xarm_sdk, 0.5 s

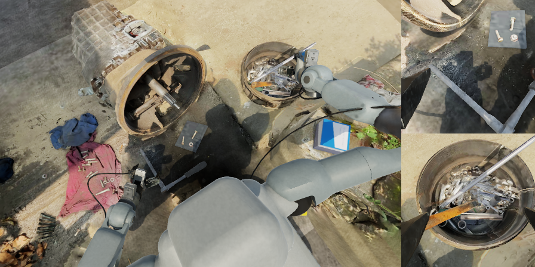R 375 -647 405, 48 -33 -81, -56 -83 1, 100. L 370 111 237, 50 -55 -67, -74 -67 -1, 101. Camera 88 10 1462, 23 -15 -96, -54 -84 0
right.set_servo_cartesian([374.6, -647.1, 405.1, 179.6, -35.9, -33.8])
right.set_gripper_position(842)
left.set_servo_cartesian([369.6, 111.0, 237.5, -179.2, -48.0, -48.7])
left.set_gripper_position(845)

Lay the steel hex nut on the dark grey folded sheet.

finish()
